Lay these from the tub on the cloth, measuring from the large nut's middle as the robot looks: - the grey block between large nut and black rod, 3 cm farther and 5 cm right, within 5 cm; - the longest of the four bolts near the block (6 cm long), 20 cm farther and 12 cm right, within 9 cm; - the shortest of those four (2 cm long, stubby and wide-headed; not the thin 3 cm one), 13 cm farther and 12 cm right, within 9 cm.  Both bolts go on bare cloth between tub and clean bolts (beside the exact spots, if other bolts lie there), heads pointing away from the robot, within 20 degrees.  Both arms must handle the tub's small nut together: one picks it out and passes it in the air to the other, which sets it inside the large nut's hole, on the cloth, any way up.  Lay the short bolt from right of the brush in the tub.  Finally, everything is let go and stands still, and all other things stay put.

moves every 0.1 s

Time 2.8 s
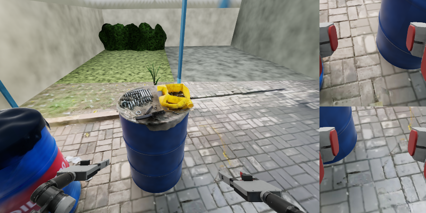C533 R601694365499567574600502500106e607631228 L399694385500567574600499500106e395629248 E500534

R499500501e500500502 B500500501
R495501504499501502500e500500508 L498497502
R492501509497502504500e502501517 L498496502
R490500513496502506500e503500526 L499498502
R488498517495502507500e503498532 L499498502
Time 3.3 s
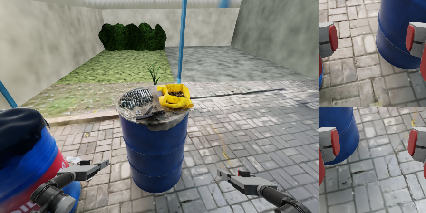C533 R599694368497569572600507497105e608631234 L400694385501567574600499500106e395629248 E500534

R486496520494503507500e504496539 L499498501
R484491522493503507500e505493544
R485487521492503507500e505488549
R486482520491504507500e506483551
R488478518490504506500e507477553
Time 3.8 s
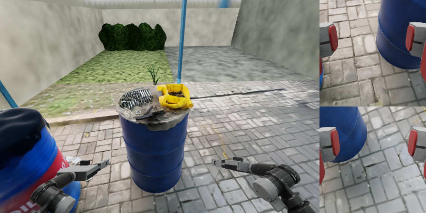C533 R593689379492580560597520487105e611624260 L400694385501567574600499500106e395629248 E500534

R491471515489504505500e507471554
R495465510489504504500e507465552
R500458504489505503500e507459549
R505453498488506501500e508454545
R509448493488506500500e507448541
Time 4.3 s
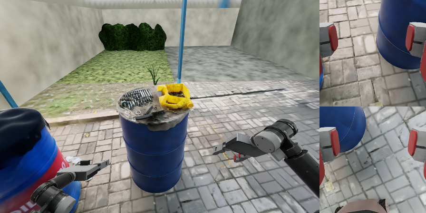C533 R593669380492591541594521472106e615603285 L399694385501567574600499500106e395629248 E500534

R513444487489506500500e507446534
R516440481490506499500e508445528
R518439475490506498500e507443522
R520439471490507497500e506443517
R521440467491507497500e505445511
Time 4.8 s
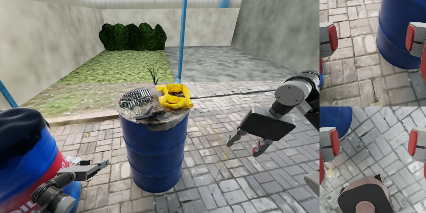C533 R602638367498597523589512456106e619575298 L399694385501567574600499500106e395629248 E500534

R520443466492506497500e505450505
R518448466493505497500e505454502
R517453467494505498500e504460499
R515460471495504498500e503467497
R511468476496503498500e503473496
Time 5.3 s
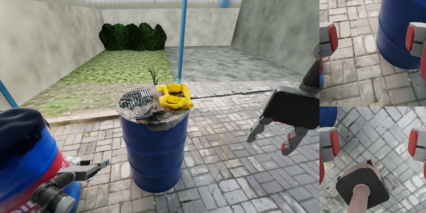C533 R611616351503599512585504448106e621555298 L400694385501567574600499500106e395629248 E500534

R508477481498502498500e502481497
R505487489e501490498
R502495496e499496499
R500499498
hold
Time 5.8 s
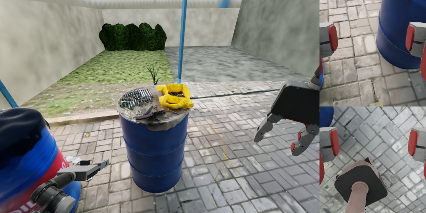C533 R613609346505599510584502446106e622550297 L400694385501567574600499500106e395629248 E500534

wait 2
L502498502500499499500e500500502
L509491509500498495500e500498509
L520480517500497489500e501495518
L532469524500497484500e501492527
L543458529499497481500e501488534
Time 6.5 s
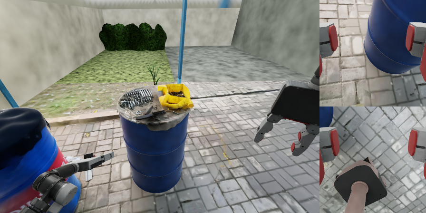C533 R613609346505599510584501446106e622550297 L407687391507567574599484504106e395627254 E500534

L554446529498498478500e502483540
L567434526498500476500e502478542
L576425519497503476500e502473544
L582418509495507477500e503467545
L583412496494509479500e503462544
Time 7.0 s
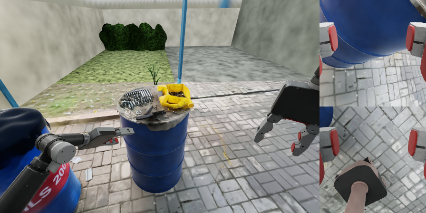C533 R613609346505599510584501446106e622550297 L448649400541562567581441505106e396613279 E500534

L582409482493512482500e503459540
L577413468493514486500e503456535
L567418457494514489500e502457529
L557429449494515493500e502458524
L545440447495514497500e502458520
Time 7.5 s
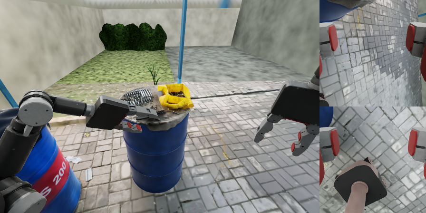C533 R613609346505599510584501446106e622550297 L485607379569558544566425496106e397591295 E500534

L533452449496513500500e502463515
L523466455497511501500e502469511
L514476467498507501500e501478507
L507487481499504501500e500486504
L502495493e500494502
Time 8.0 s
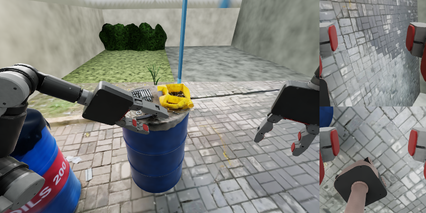C533 R613609346505599510584501446106e622550297 L494593361574560530566425490106e398579299 E499534

hold
hold
hold
hold
E380567
E380567
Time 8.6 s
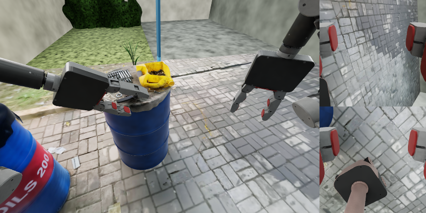C541 R594605361503599510591501459106e610546314 L475589358569560541566425499106e388575284 E490542

E423526
E479501
hold
hold
B505499504
B510498508
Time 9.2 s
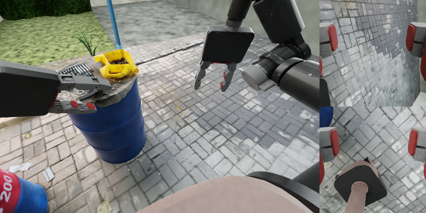C547 R560606378501599511598501483106e586547337 L444590346556560556565425516106e379576252 E476547

B515498511
B518497512
B519497512
B519497513
B519497513
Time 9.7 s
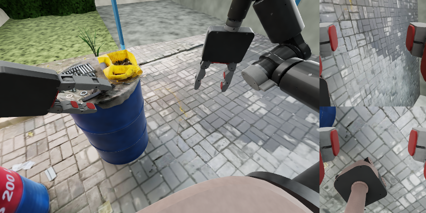C547 R557603380501599511599501484106e585544339 L442587346555560557564425517106e378572251 E476547

B519496513
B519496513
B519496513
B519497514
B518497513
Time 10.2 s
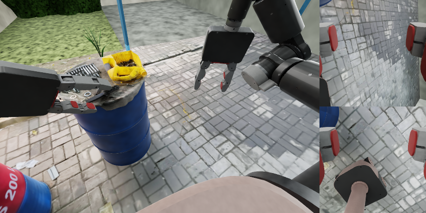C546 R556603381501599511599501484106e584544340 L441587346555560557564425517106e378572251 E476547

B518497513
B518496513
B519496514
B519496514
B519497514
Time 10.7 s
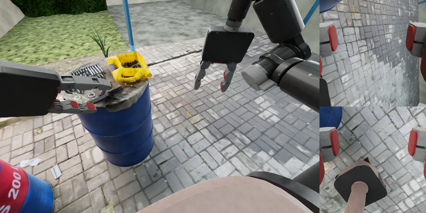C547 R561602381501599511599501485106e589543340 L447586346555560558564425517106e383572250 E476547

B519497513
B519497513
B519496513
B519496513
B519496513
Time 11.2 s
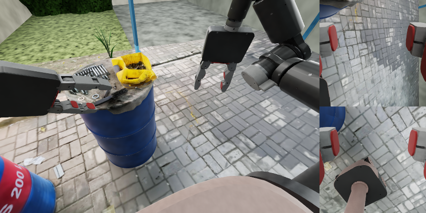C546 R558604380501599511599501484106e586545339 L443588346555560557564425517106e379574251 E476547

B519497513
B519497514
B518497514
B518497514
B518497513
